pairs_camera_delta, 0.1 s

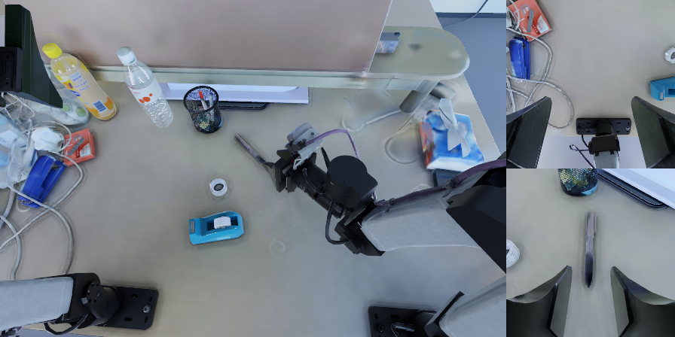R 47 -22 551, -66 -58 48, 74 -61 29, 43. L -330 -103 340, 6 0 100, 100 4 -6, 87. Camera 543, -3 -45 -89

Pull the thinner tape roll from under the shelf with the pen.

R: position x=+7 y=+4 z=+2 rotation rx=+0.6 ry=+0.3 rz=+1.7 grip=-1 | L: position x=+0 y=+0 z=+0
